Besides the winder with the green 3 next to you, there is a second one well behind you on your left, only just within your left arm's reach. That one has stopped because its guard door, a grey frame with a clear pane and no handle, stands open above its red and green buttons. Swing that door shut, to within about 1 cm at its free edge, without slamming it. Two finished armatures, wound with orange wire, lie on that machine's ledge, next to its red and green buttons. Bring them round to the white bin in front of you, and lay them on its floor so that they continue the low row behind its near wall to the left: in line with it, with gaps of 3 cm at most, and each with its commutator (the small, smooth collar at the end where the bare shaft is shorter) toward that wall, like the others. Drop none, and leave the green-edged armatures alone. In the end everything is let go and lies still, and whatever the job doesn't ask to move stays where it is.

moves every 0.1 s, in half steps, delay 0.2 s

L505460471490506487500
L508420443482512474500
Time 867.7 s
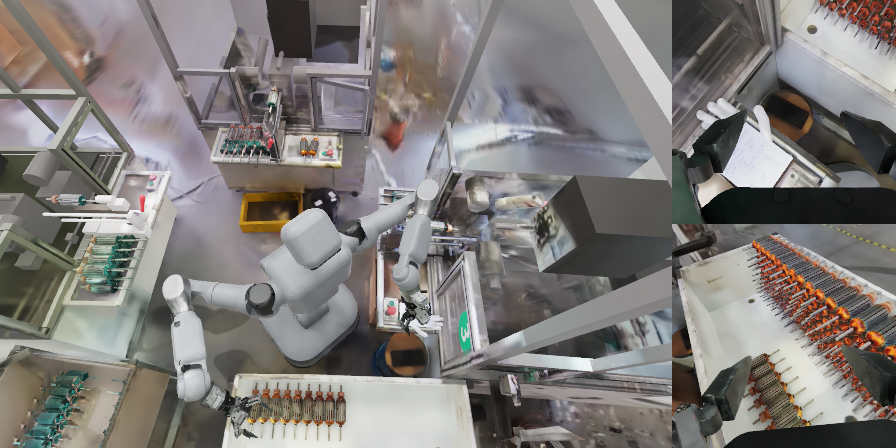C559 R442840243571559462453501412089e353803356 L589844326528585455414500448088e597769444

L502400431478514470500
L503400434478514470500
L501404440478516470500
L500404442478516470500
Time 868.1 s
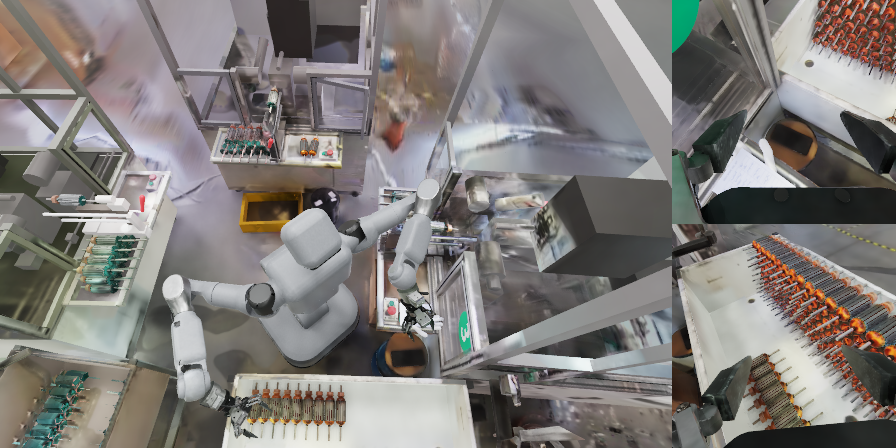C559 R442840243571559462453501412089e353803356 L591829316538572442412510454088e598765441

L497404448478514470500e493472492
L496400449476514472500e491472495
L495402458478516470500
L496400462478516470500
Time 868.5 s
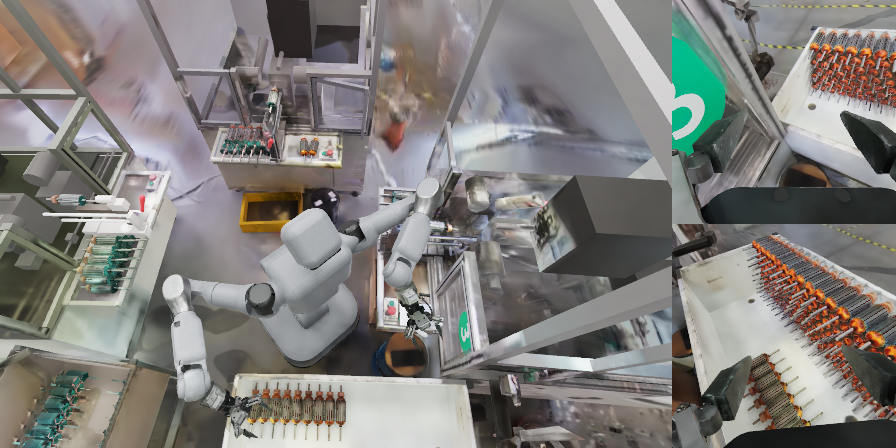C559 R442840243571559462453501412089e353803356 L591808304545552427411522461088e597760439

L492400468478516473500
L492398474478514473500
L493396482479514471500
L493394487480516470500
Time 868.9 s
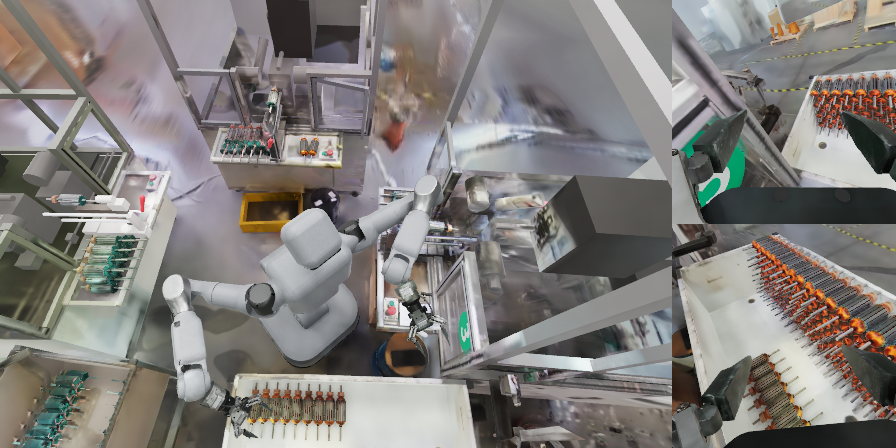C559 R442840243571559462453501412089e353803356 L590787296544529415413536467088e596759441

L492392494480514470500e487504530
L491394498482514468500e485502529
L488394506483514467500
L489394511484512468500
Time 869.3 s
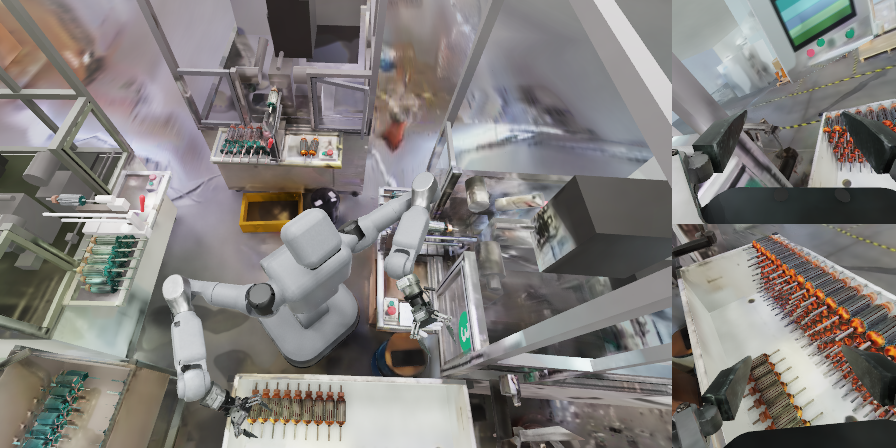C559 R442840243571559462453501412089e353803356 L587765293538507408419551470088e594761446

L487392517487510467500
L486390522487510465500
L482386529488510463500
L479388534490508464500
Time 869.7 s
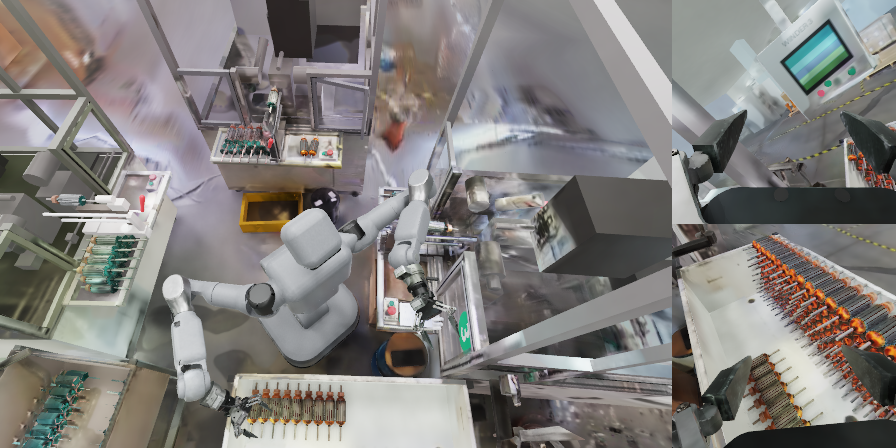C559 R442840243571559462453501412089e353803356 L584744295528489405431567472088e592764452

L477384543491506463500
L475388549494504462500
L475388559494502462500
L471392564496500462500
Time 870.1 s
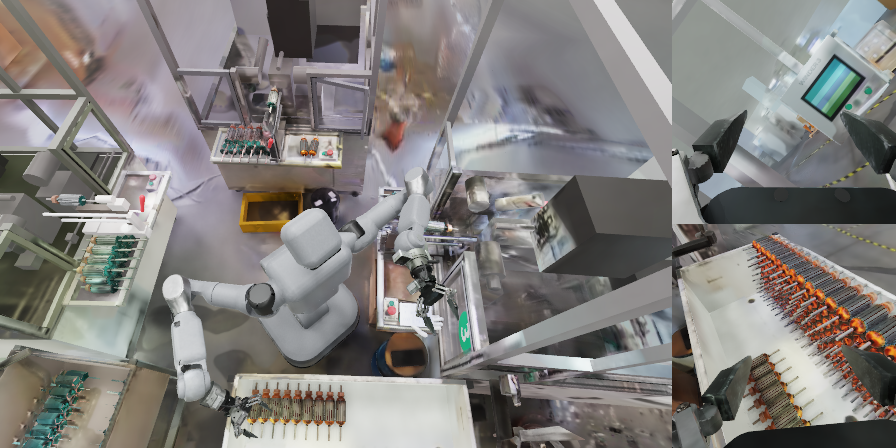C559 R442840243571559462453501412089e353803356 L578723302517478404451582472088e589767457

L471396571495496464500
L467398578495494464500
L465408584495492464500
L465410589495490464500
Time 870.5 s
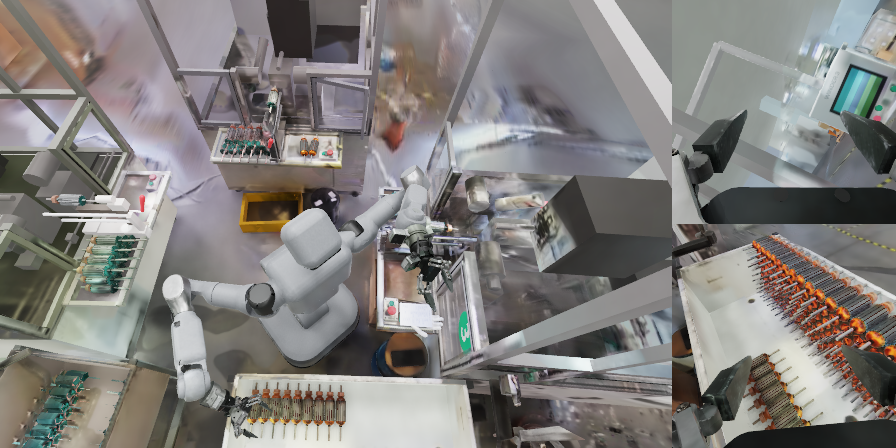C559 R442840243571559462453501412089e353803356 L572703315511473404475592471088e587769461

L459420592496488466500
L457422595493488467500
L461438584494488472500
L468454571493488480500
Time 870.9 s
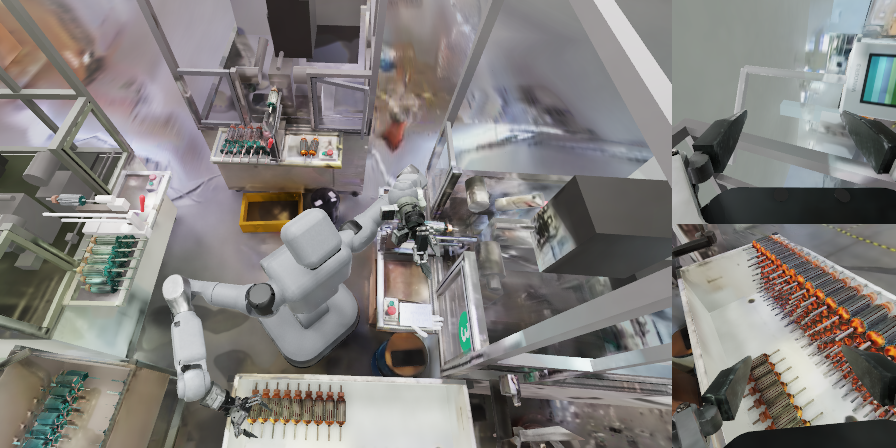C559 R442840243571559462453501412089e353803356 L564687332511469406502595469088e585771464

L470462562493490482500
L479474544495494486500
L477474546495492486500
L473474555494488485500e487500513
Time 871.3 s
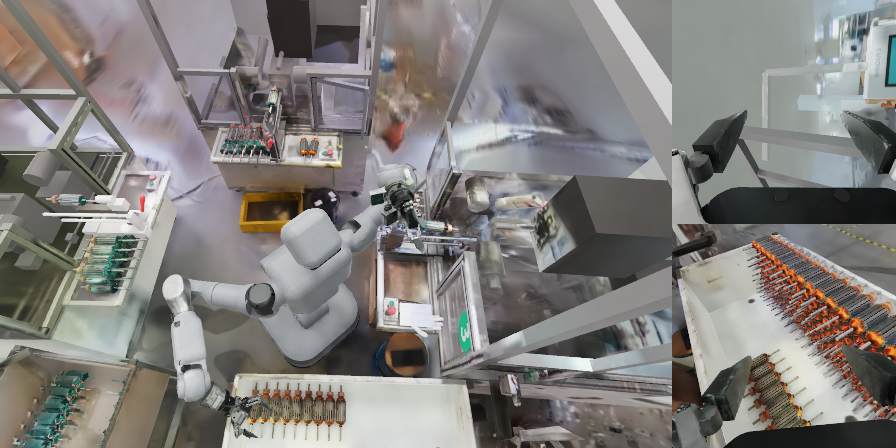C559 R442840243571559462453501412089e353803356 L557678347513463408520592466088e583771466

L466466564492488481500
L477478543495492486500
L476480545496492489500
L470480555494488485500
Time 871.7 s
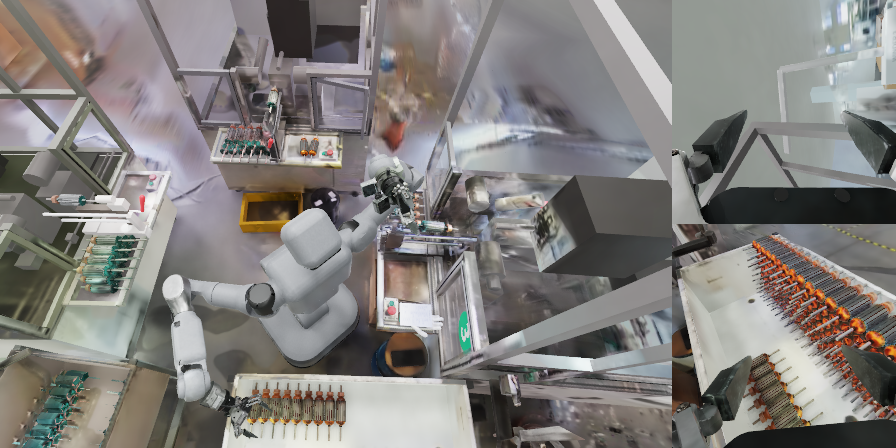C559 R442840243571559462453501412089e353803356 L553673356516458410531588465088e582772468

L462472566491488483500
L473482545494492488500
L473484545491492488500
L470484555490488487500
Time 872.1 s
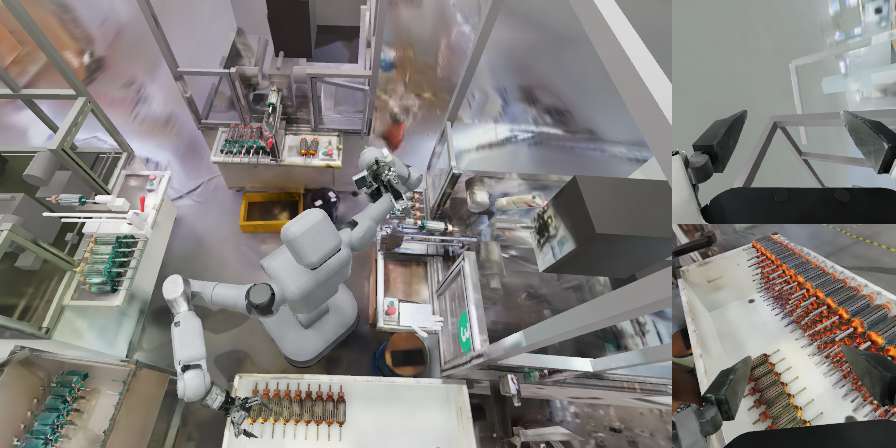C559 R442840243571559462453501412089e353803356 L548669366518453414542583464088e581772469

L462482566489486484500
L473486548491492488500
L472488546491492488500
L470490555489488489500
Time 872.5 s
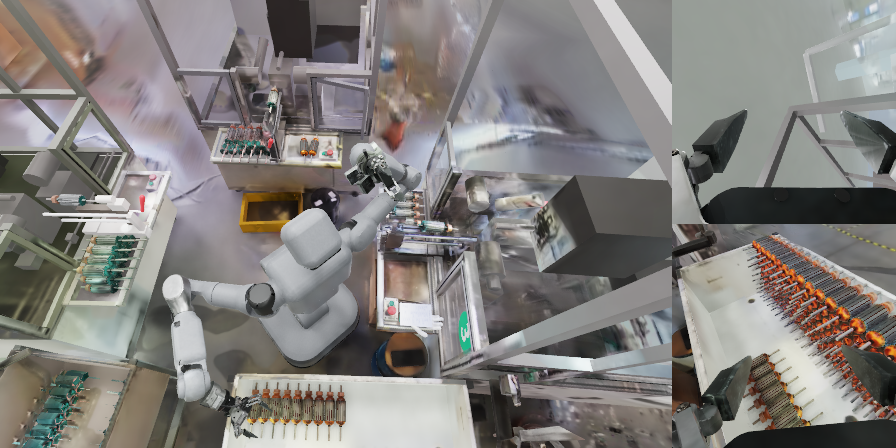C559 R442840243571559462453501412089e353803356 L543666377521446418552577462088e580773470

L462486566487486485500
L473492545491490488500
L470492545490492490500
L467492556489490489500
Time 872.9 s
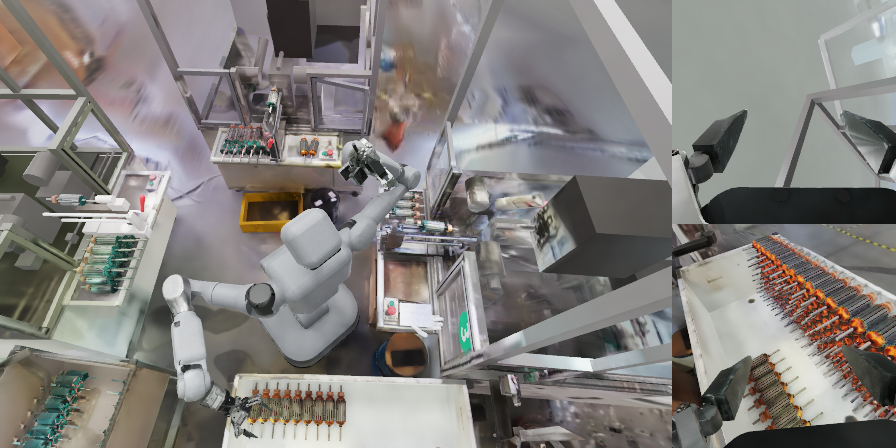C559 R442840243571559462453501412089e353803356 L537663388522438425561569461088e579773471

L462490566485488486500
L472494546490490490500
L471498544489490491500
L467498556486488489500
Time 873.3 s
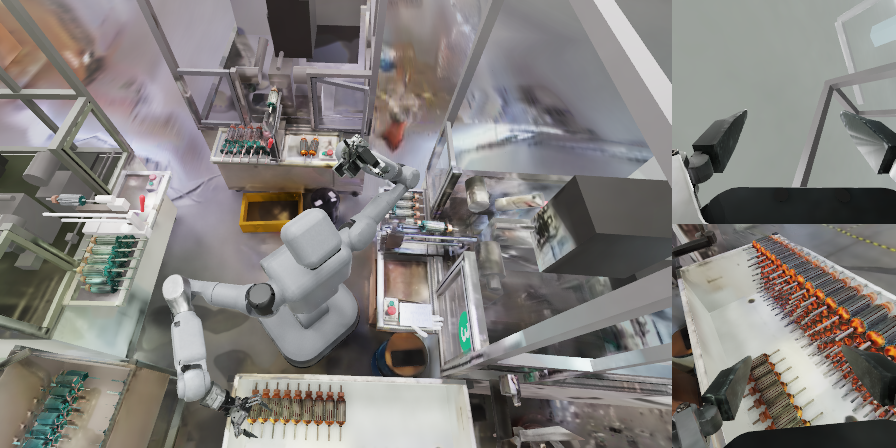C559 R442840243571559462453501412089e353803356 L532662399523430432569561461088e578774472

L460498565483488487500
L472498546487492490500
L473500545489492491500
L470500558485490491500
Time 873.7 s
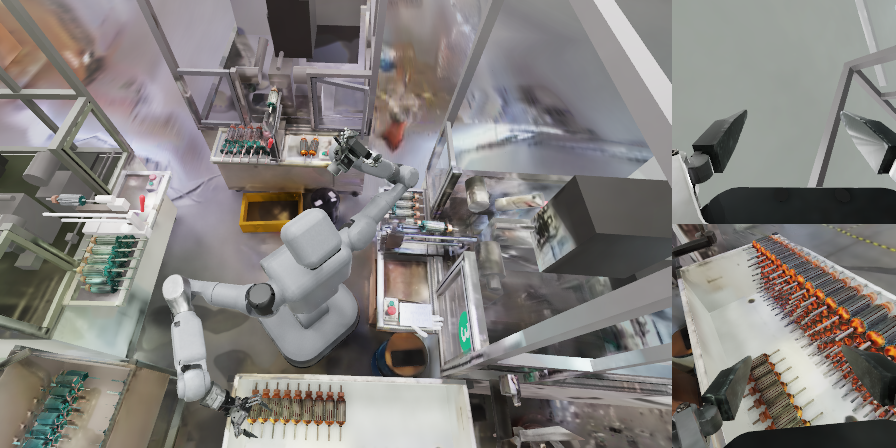C559 R442840243571559462453501412089e353803356 L526661410522422441576552461088e577775472

L462502566481488488500
L473504545488492493500
L473504545488492493500
L469504557482490491500
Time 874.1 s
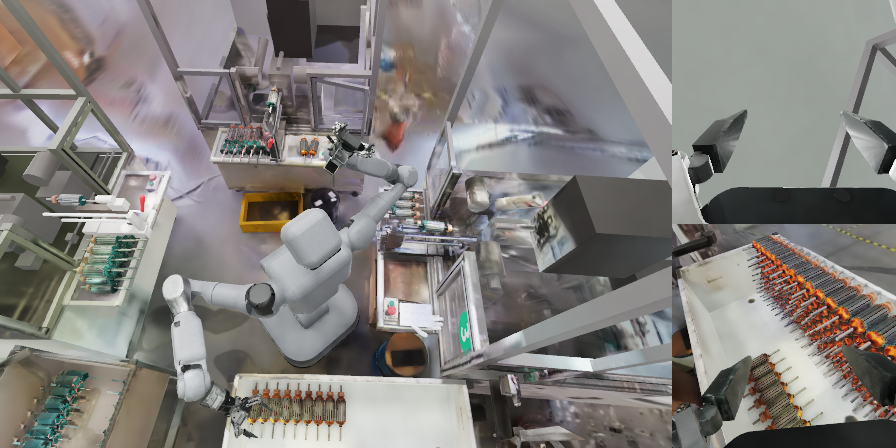C559 R442840243571559462453501412089e353803356 L520661421521415451582543461088e577775473

L462506566480490490500
L473506545488492493500
L473508545486492492500
L469510554482490491500
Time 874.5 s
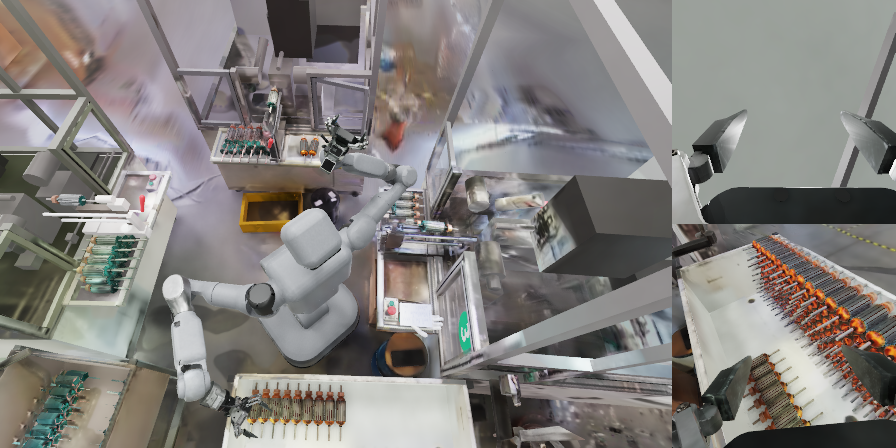C559 R442840243571559462453501412089e353803356 L514661434519409464586533462088e576776474

L464514563480490490500
L476510545488492493500
L476512545486492495500
L470514558482492494500
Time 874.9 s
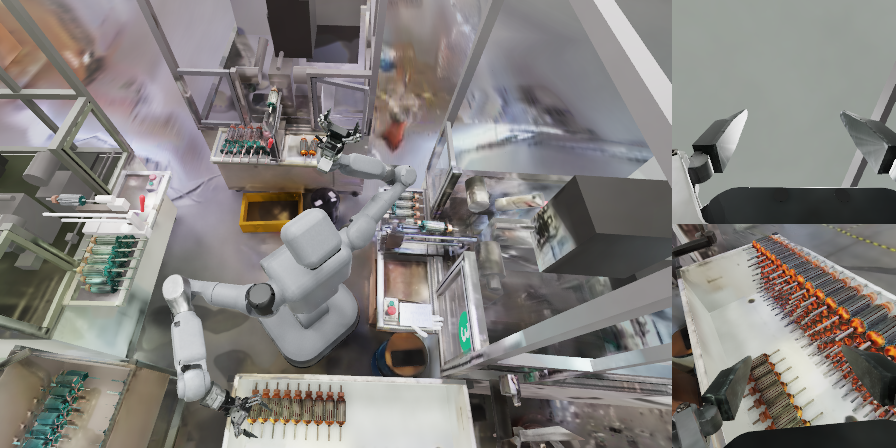C559 R442840243571559462453501412089e353803356 L508663444516404476591524465088e576777475

L463516565479490491500
L474512543485492493500
L475516542485494493500
L470520555480492493500
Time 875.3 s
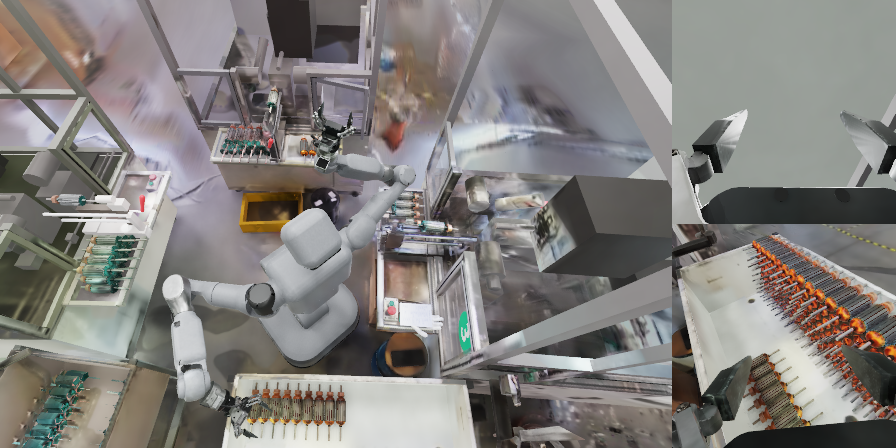C559 R442840243571559462453501412089e353803356 L504665455513402488593516467088e575777475

L467522563478492493500
L477516543485494496500
L477518540486494495500
L471524554482492494500
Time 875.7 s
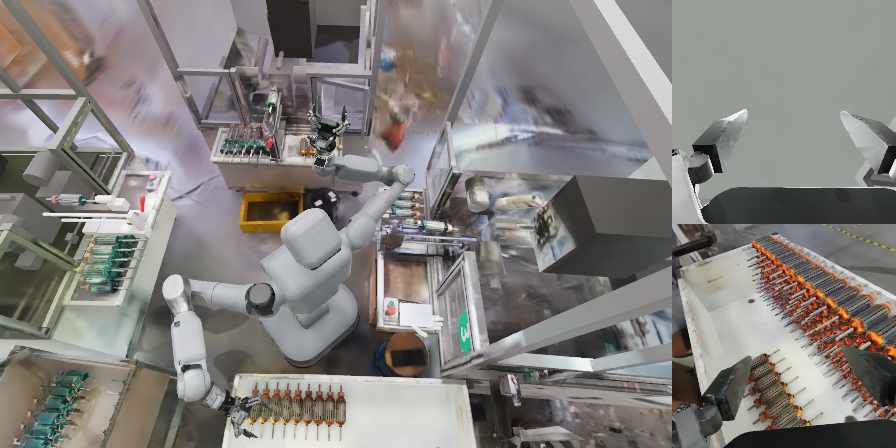C559 R442840243571559462453501412089e353803356 L498669466509400502595508470088e574778476

L468528561478492493500
L477520543484494495500
L479522537485494496500
L475530552481494495500
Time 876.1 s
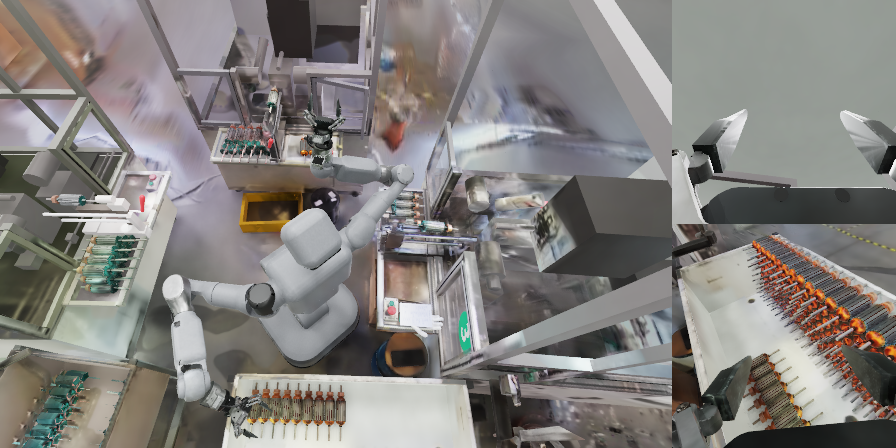C559 R442840243571559462453501412089e353803356 L493673476505401515597501475088e574778476

L469534560478494493500
L478524541484496495500e492510507
L479524537485496496500e491510508
L477532550480494497500
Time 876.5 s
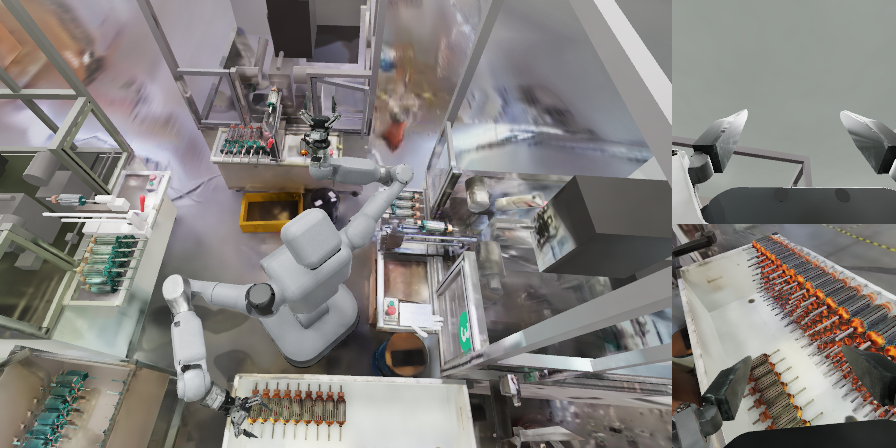C559 R442840243571559462453501412089e353803356 L489679487501404529598494479088e573779477

L475538556476494495500
L483526535485494496500
L484526533484496498500
L482536549478496496500
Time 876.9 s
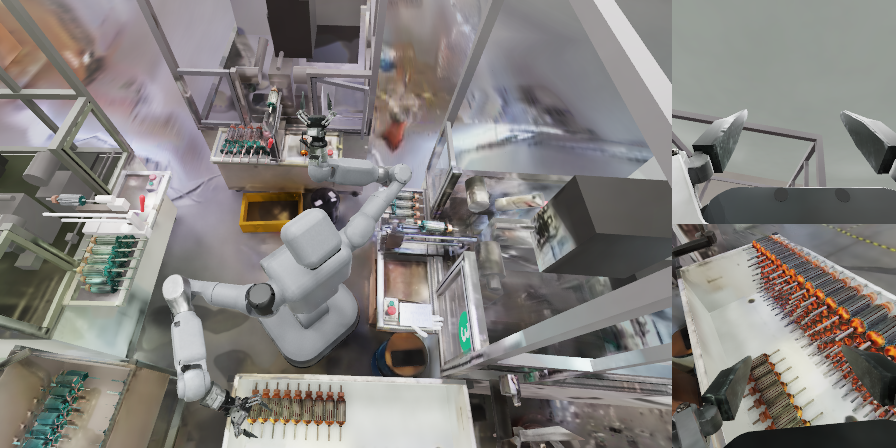C559 R442840243571559462453501412089e353803356 L484685497497409542598489484088e572780478

L478542551478494496500
L486530535484496498500
L488530536484498498500
L484540543480496497500
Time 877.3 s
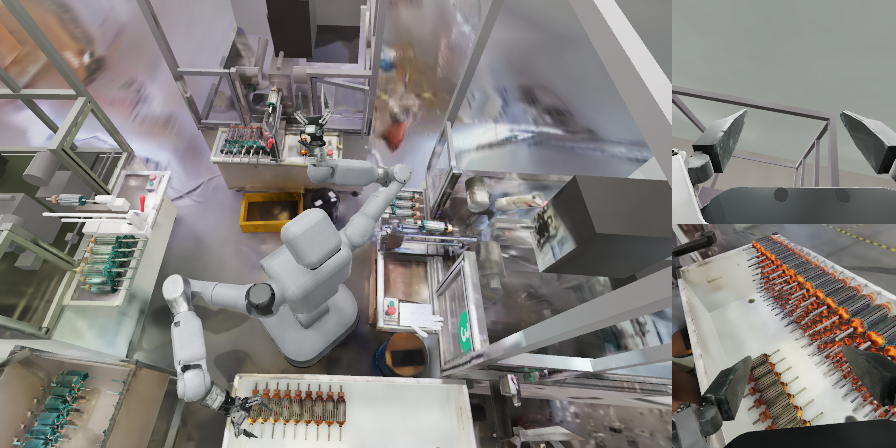C559 R442840243571559462453501412089e353803356 L481692506493416554598484489088e572780478

L481548551478496496500
L487530533484498498500
L490534533484498498500
L487544540480498497500
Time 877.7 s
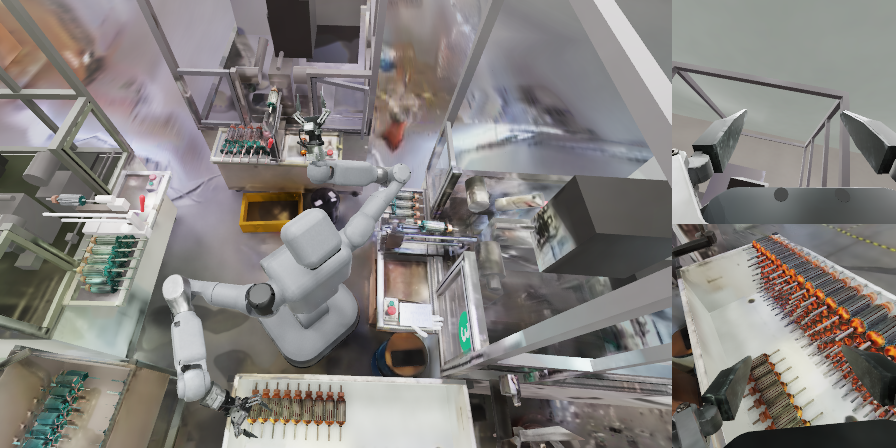C559 R442840243571559462453501412089e353803356 L478700515489425565598481494088e571781478

L488552549477498497500
L492534534484498498500
L491536531484498498500
L491548538478498499500
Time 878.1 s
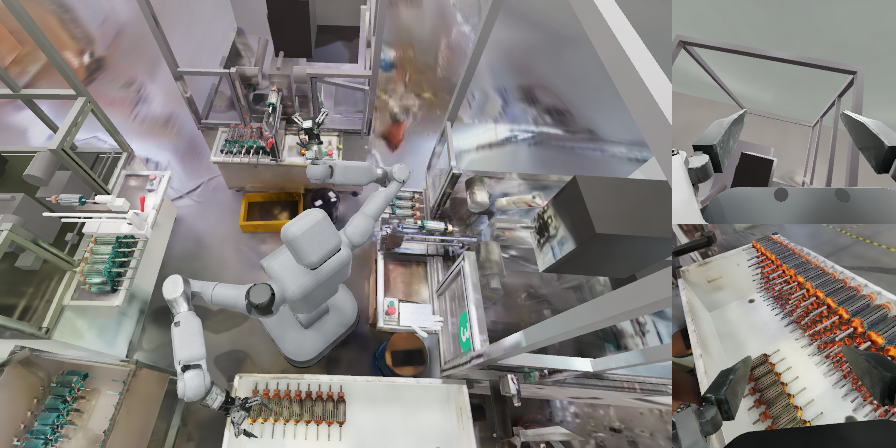C559 R442840243571559462453501412089e353803356 L475709524487436575598478498088e571781479

L491556544476500499500
L494536531484500498500
L494536528484498498500
L495552536478500499500
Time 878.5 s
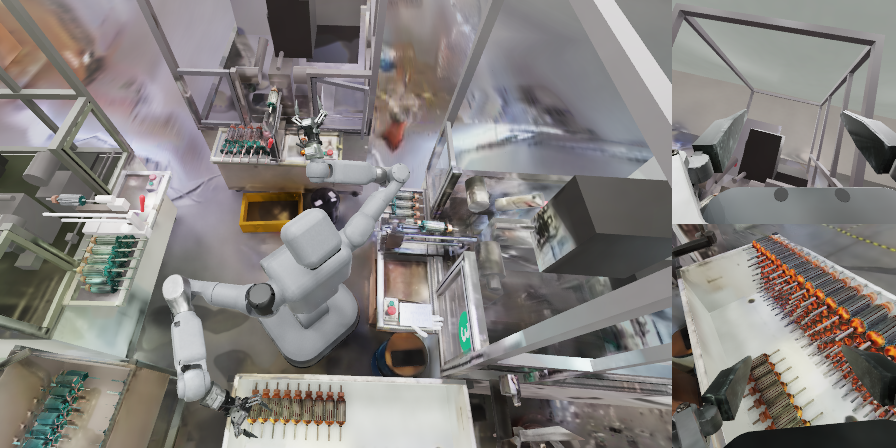C559 R442840243571559462453501412089e353803356 L473719531485448584597477503088e571781479

L498558542477500497500
L496540528484500498500
L500540526484502501500
L497554533478500499500
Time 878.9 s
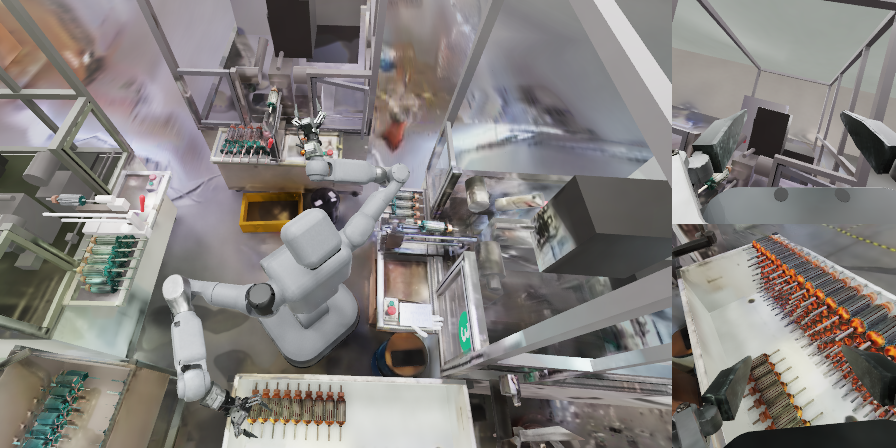C559 R442840243571559462453501412089e353803356 L472729538483461590597476507088e570782479

L496562538476500499500
L502542527484502501500
L503542522486502499500
L499558527478500499500
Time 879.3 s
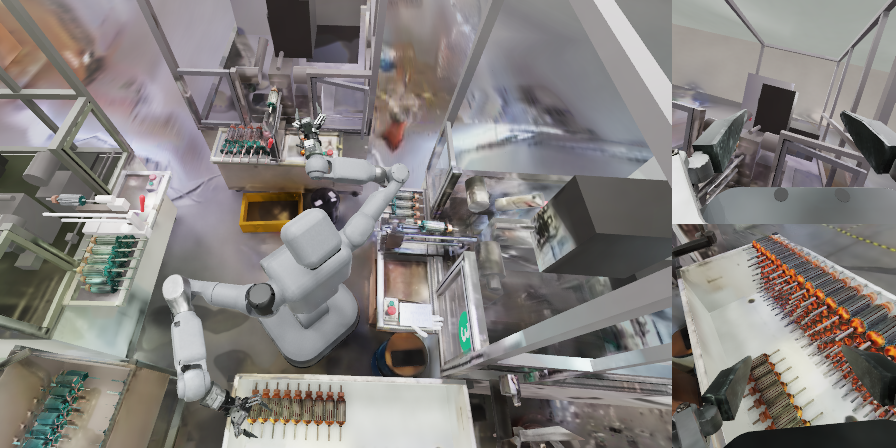C559 R442840243571559462453501412089e353803356 L471739544484474595597477510088e570782479

L501566531474502498500
L505544524484502498500
L503542520486502499500
L503560525478502499500e504490495
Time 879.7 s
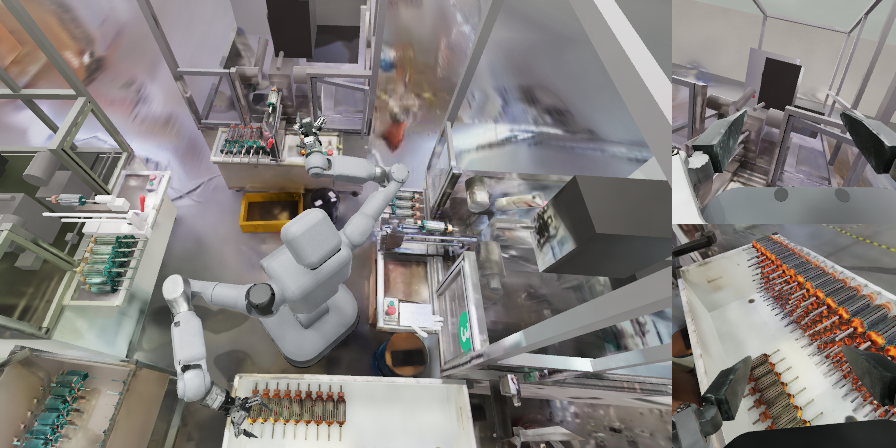C559 R442840243571559462453501412089e353803356 L471751550484489598596477513088e570782479

L506566528477502497500e504488495
L505542519484502498500
L506536515487502500500
L505536514487502500500
